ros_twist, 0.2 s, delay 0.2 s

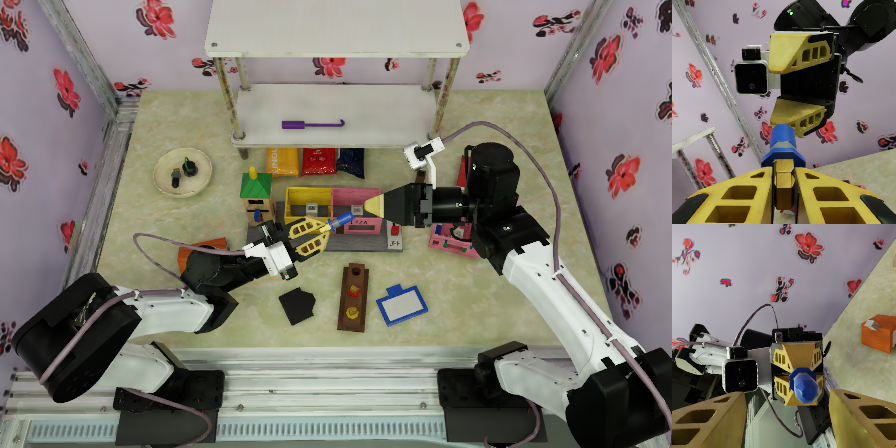R 221 -68 325, 7 99 -10, 55 -12 -83, 41. L 201 13 283, 29 -90 33, -78 -42 -46, 10. Camera -166 -4 952, 49 -1 -87, -1 -100 0

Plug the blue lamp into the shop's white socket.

right_twist: {linear: {x: -0.001, y: 0.000, z: -0.002}, angular: {x: 0.00, y: 0.00, z: 0.00}}
right_gripper: {position: 0.040}
left_twist: {linear: {x: -0.002, y: -0.004, z: -0.005}, angular: {x: 0.01, y: 0.01, z: 0.00}}
left_gripper: {position: 0.000}
